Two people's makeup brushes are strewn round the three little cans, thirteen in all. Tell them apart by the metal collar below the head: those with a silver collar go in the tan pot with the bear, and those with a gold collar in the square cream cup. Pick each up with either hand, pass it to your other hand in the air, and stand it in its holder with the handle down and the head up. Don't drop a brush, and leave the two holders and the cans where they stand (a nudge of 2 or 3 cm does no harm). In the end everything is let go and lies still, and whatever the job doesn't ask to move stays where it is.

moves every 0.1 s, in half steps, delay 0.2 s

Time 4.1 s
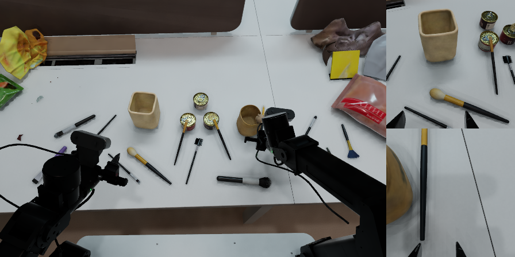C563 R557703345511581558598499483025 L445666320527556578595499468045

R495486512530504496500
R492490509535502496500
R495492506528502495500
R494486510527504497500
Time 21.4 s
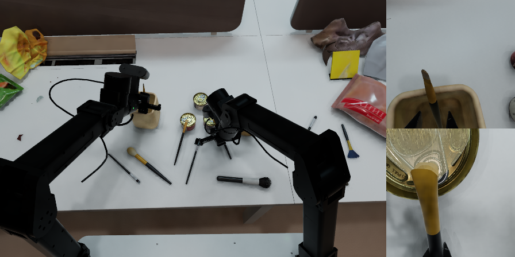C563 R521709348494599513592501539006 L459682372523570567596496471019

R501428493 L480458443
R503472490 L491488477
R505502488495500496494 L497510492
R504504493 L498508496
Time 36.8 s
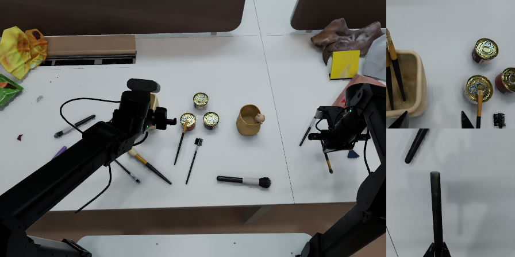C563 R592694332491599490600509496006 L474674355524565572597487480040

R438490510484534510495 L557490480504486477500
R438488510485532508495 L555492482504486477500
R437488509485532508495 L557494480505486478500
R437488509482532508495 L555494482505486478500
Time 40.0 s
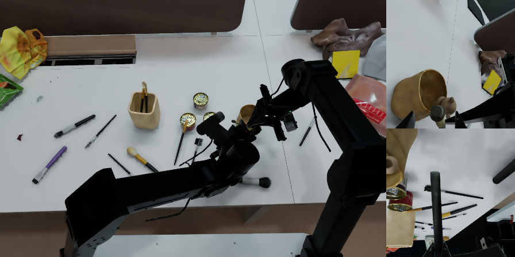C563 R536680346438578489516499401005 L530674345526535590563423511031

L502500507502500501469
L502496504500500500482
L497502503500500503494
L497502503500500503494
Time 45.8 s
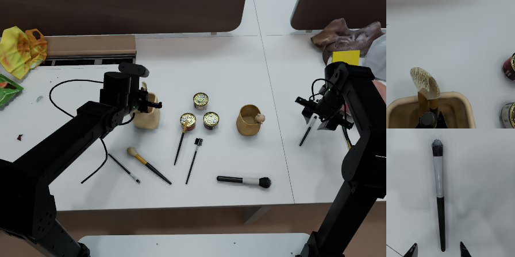C563 R593700355500600499582500443032 L461682374526568569596492472006

L503512503498500496500
L503508503
L503502500
hold
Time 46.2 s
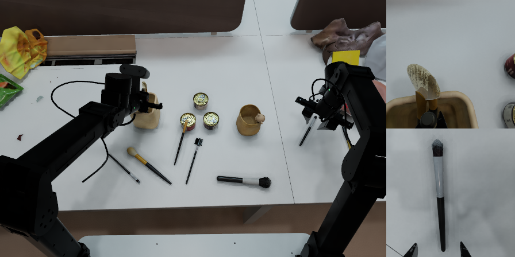C563 R593700355500600499582500443032 L461685374526569568596492472006

L504498501
L504498501
L504498501
hold
hold
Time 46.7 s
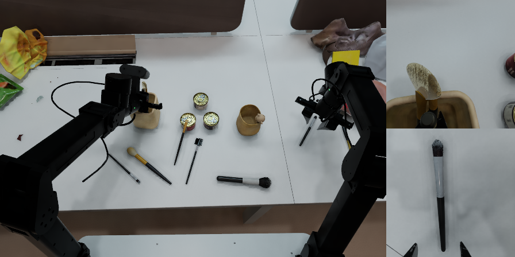C563 R593700355500600499582500443032 L461684375527568568596491472006

hold
hold
R498524499 L500500500500500500514
R498546499 L500500500500500500514
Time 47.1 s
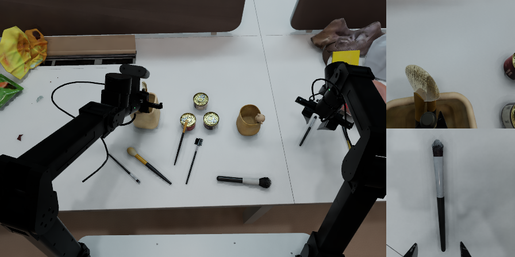C563 R593700355500600499582500443032 L461684375527568568595490472006

R500562497 L500500500500500500509
R500564500
R502552501 L500502500
R502536501
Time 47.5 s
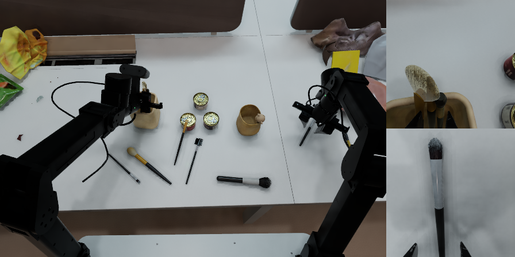C563 R592708355500600499582500443032 L461684375527568568595490472019

R502518501
R500512500
R500512500499500502467
R501512498499500502467
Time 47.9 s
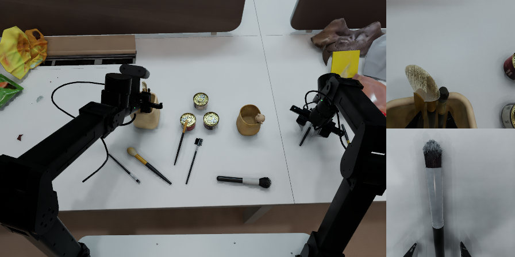C563 R592712355500600500582500443032 L461684375527568568595490472019

R498512499499500502480
R497512497497500503494
R494512498497500503494
R496512499497500503494
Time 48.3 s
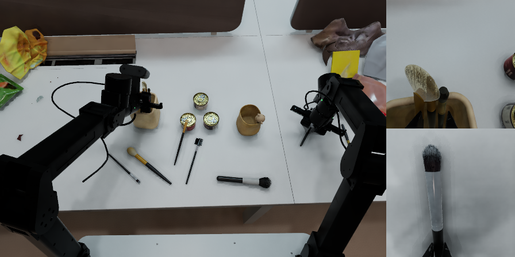C563 R593712355501600500582499443007 L461684375527568568595490472019

R497498497 L495488485
R497484497 L489478470
R495444496 L476450442
R498408496 L467434422
R498428493 L477454444
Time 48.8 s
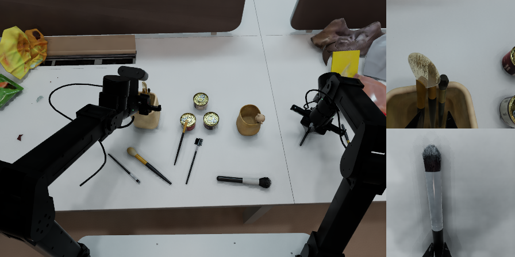C563 R593710356500600499582499443007 L459681369527568568595490472019

R497466492 L491486477
R497496492 L498508493
R497500495 L498504496
L500502497
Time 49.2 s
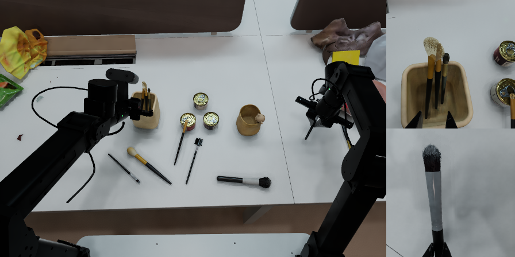C563 R593700356500600499582500443007 L456674363527567569596489472019

hold
hold
hold
hold
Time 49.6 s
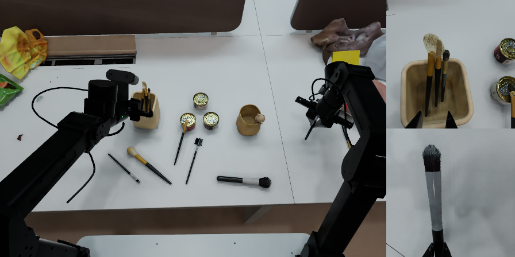C563 R592700355500600499582500443007 L456675363527568568596489473019

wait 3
R479490497508488507494 L525496495498504493523
R458480493514474515494 L551496493495506488523
R444470497518466518494 L567494489492508485513
R445470500521464518494 L569496488492506485500
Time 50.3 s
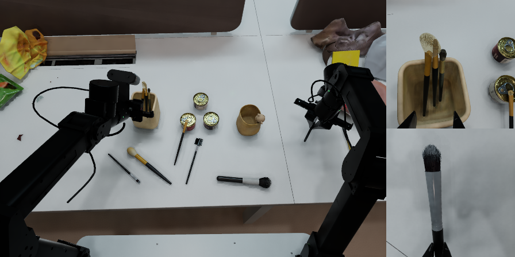C563 R589699353496600500586504449007 L460674362531568567594487470040

R444474497521462518494 L566496488492504485500
R443472496521462518494 L567496489490504484500
R443470499523462520494 L566496491490504484500
R442470500520462520494 L566496488490504484500
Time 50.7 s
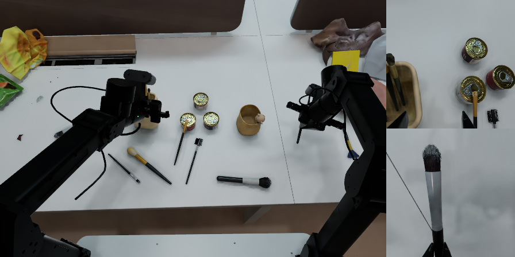C563 R579695352483598509593519470007 L473673360539568562592478467041

R445472500520462520494 L566496488492506485500
R446474496521462521494 L567494489492506485500
R450476497521462521494 L567494489492506485500
R453476499523462520494 L567492489492504482500
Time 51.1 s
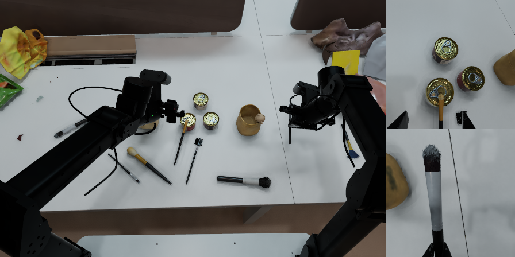C563 R570691351470594514594531491007 L484673358547567557588469464041

R456476499523462520494 L567492489492504482500
R459476499521462521494 L569492490493504484500
R463478500521462521494 L567490492493506484500
R464480498521462521494 L569490490493506484500
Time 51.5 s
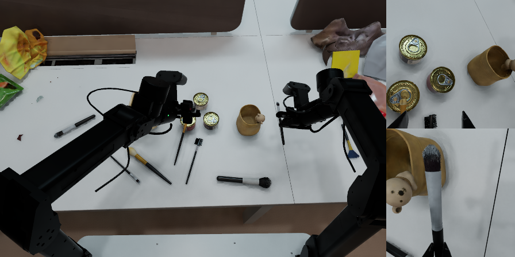C563 R561687349454587516588543519007 L498672356556565551583458463041

R467484495520462523494 L567490492493506484500
R470486495520462523494 L569490490493506484500
R474486496519462521494 L569490490492504482500
R474484499520462523494 L569488490492504482500
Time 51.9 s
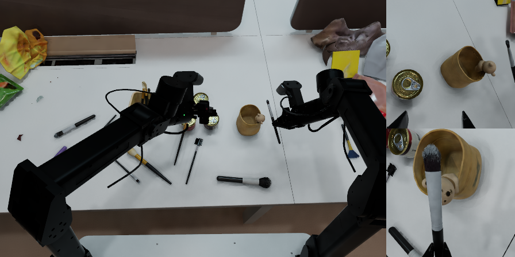C563 R556684349442580514577549540007 L509672354562563546578451462041

R477484499520462523494 L569488490493506484500
R477486496520462523494 L567488489493506484500
R480486496520462523494 L563490491493506484500
R480486496519464524494 L559492493493506484500
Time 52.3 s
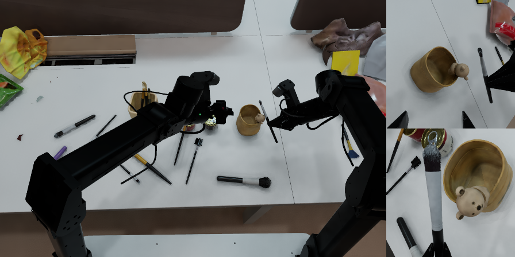C563 R552683348430571507560552561007 L521671352570559541572442462041

R481486497517468523494 L554494496493506484500
R483486496516474519494 L551496499492506482500
R489488498511484512494 L547498501492506482500
R493492499506494508494 L541500501493506484500
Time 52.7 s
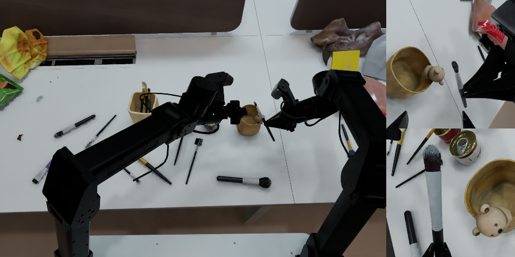C563 R549682347422563498539551577007 L532671351576554535565434462041

R494494500502498507494 L537502503493506484500
R495494503 L534502506493506484500
R495494503 L529502506496504489500
R496494502 L526502507498502493500
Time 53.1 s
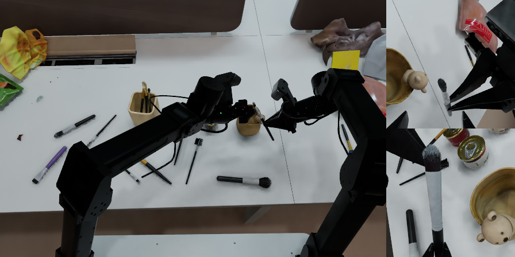C563 R548681347421561496534549580007 L539673352582549529556426464041

R497496500 L523502507
L522502505
L514500502
L513498503501500498490
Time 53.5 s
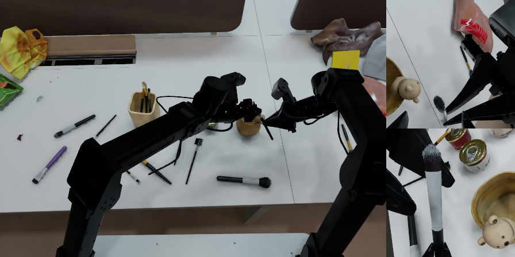C563 R548680347420559497533549580007 L543674353584547528555424464041

L515500505501500498490
L511500502501500498494
L509504502
L512502505
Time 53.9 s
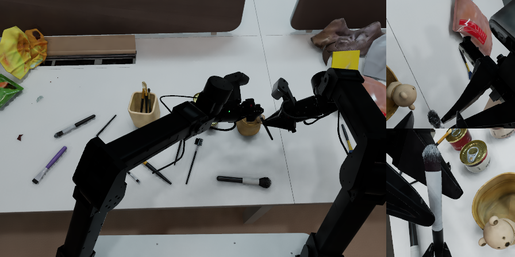C563 R548680347419559497533550580007 L545675354584547527554424463032

L510500503501498498468
L506498502501498498468
L503494503501498498481
L499500504500496500494
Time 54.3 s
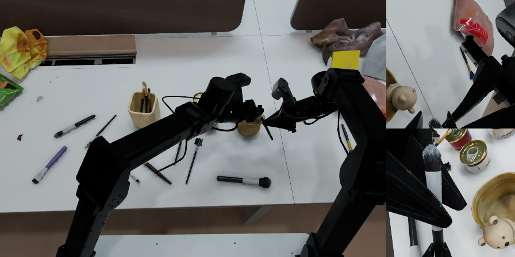C563 R548680347419559497533550580007 L547676354584547527554424463012

L499500504500496500494
L499500504500496500494
L499500504
L499500504
L499500504
L499500504
L499500504
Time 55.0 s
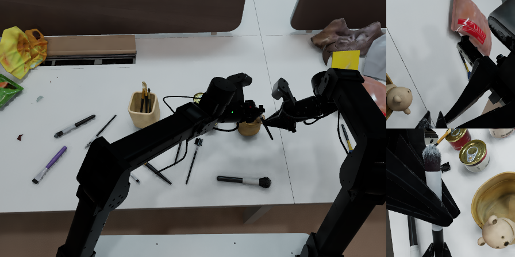C563 R548680347419559497533550580007 L547675354584546527554424463006

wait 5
R500500500498500499519
R500500500498500499519
R521488500500500500515
R544476504 L502498491498506499494
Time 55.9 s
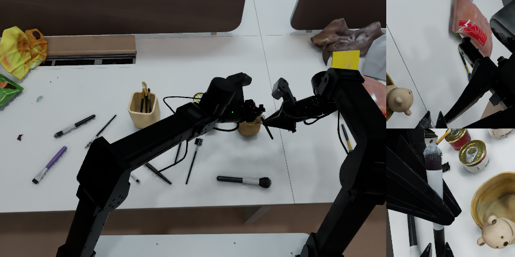C563 R548680347419559496533550580022 L547675355583546531555425464006

R564480502502508494509 L486484485509508508494
R568492500501514490509 L469468481523510517494
R570506502502516486505 L456452481531508522494
R571512500502518483500 L453444484536506523494
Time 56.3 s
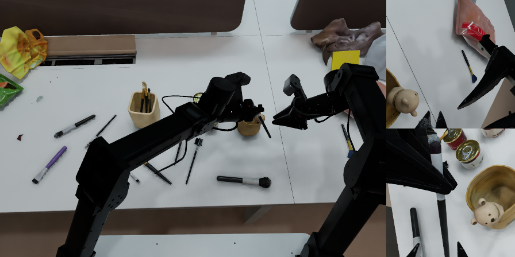C563 R557676348420560501538550578032 L544675354582549530558429460006

R572524502503518481500 L453450484534506524494
R571528503503518481500 L455456482533508526494
R571530506503520481500 L462454492533508526494
R570530505503520481500 L469452502533508526494
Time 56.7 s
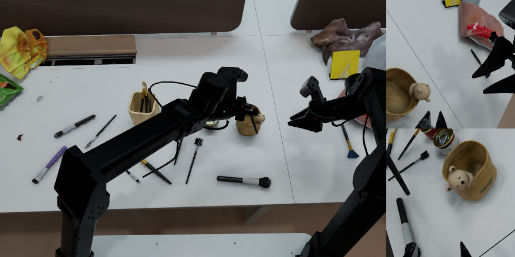C563 R568678347424565509549547573032 L537665353577552538564445446006

R571530503504520483500 L497474519533508526494
R573530504504520483500 L524494531533508526494
R574530506503520481500 L541516535533506526494
R574528506503520481500 L542530534529506528494
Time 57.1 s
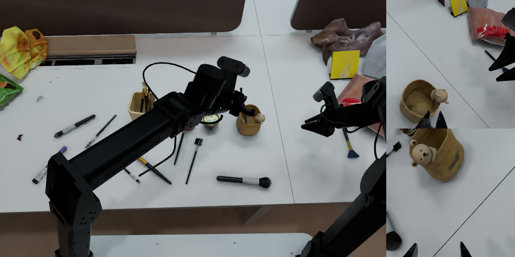C563 R581684347432571520563542565032 L534657357570553548568471433006

R573528504503520481500 L538530533529506525494
R573528504503520481500 L532530530529506522494
R573528504503520481500 L520540520513506516494
R574528503503520481500 L512542510499504507494
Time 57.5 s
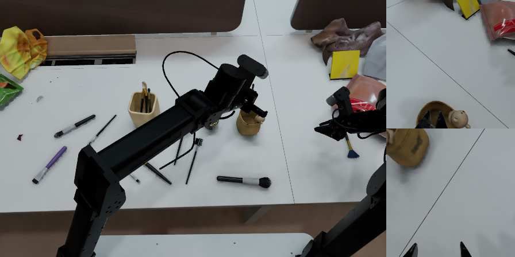C563 R591688347440575527573537558032 L541664363564555554569491428006

R571526503502520483500 L506538505490504502507
R567524505503520481500 L503538503487504500500
R561522505501522480500 L503536500487504500500
R560520504501522480500 L504534498487502500500
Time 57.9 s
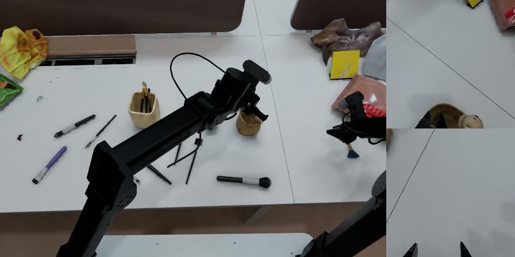C563 R604693347451580535583530548032 L542673366562559553568495426006

R556516506503522481500 L504530498490502499500
R554516504503522481500 L503528497490502499500
R549514505503522481500 L501524498490502499500
R547512506503522481500 L504524498490502499500
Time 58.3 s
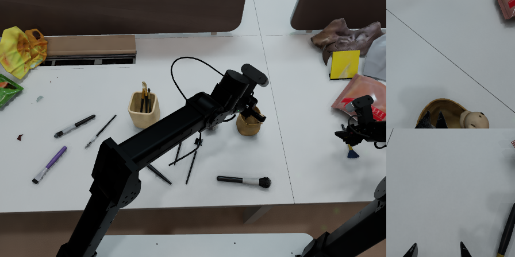C563 R611696347461583540589524538032 L542679366561561549568491427006

R544510507503522481500 L504522498493502499500
R543508505501522480500 L503518497493502499500
R541506504501524480500 L503516497493502499500
R539506504503522481500 L503514497493502499500
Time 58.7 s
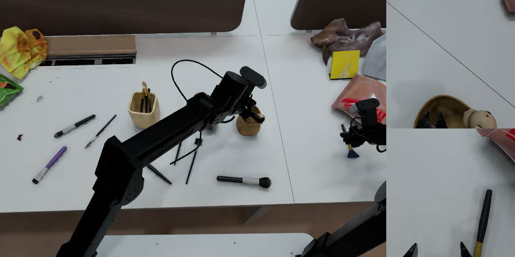C563 R617699347474586545595516525032 L542684367561564547568488427006

R532504506503516484500 L504508495494502498500
R529502506503516484500 L504506495
R529502506503518484500 L503508497496502499500
R526500507502514486500 L503508497
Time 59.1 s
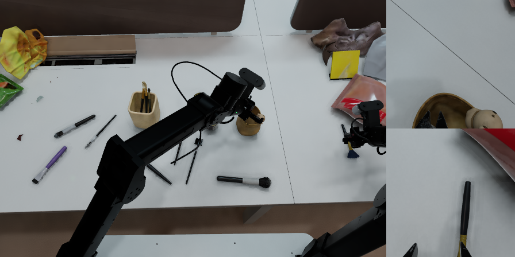C563 R620700347484587547598509515032 L542686367561565545568486428006

R528500508502514486500 L503504497
R527500505503514487500 L504496495
R525498505503510487500 L502496494
R522496505503506490500 L502498494
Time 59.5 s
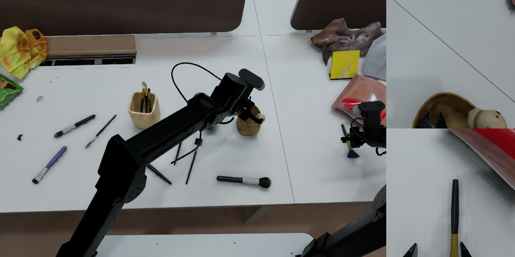C563 R622701347491587548599506509032 L542687368561565545568486428006

R519496506502504491500 L502500494
R515496505501504493500 L502500494
R515496505501502493500
R515496505502502494500
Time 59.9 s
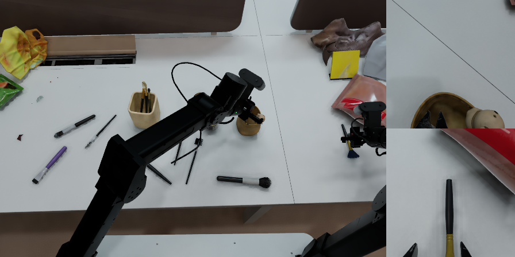C563 R623701347494587548600504506032 L542687367562565544567485427006

R512496505502502494500
R510496503
R504498501
hold
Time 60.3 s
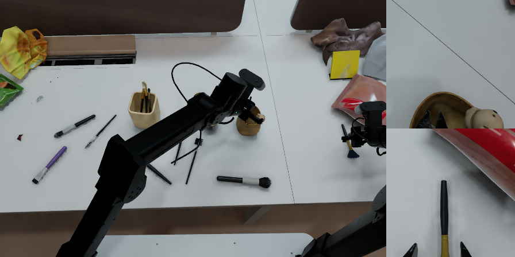C563 R625701348496587549600501506032 L542687367562565544567485427006

hold
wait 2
R502522504 L500498500500500500515
R502544507 L500500500500500500515
R500562513 L499500502500500500509
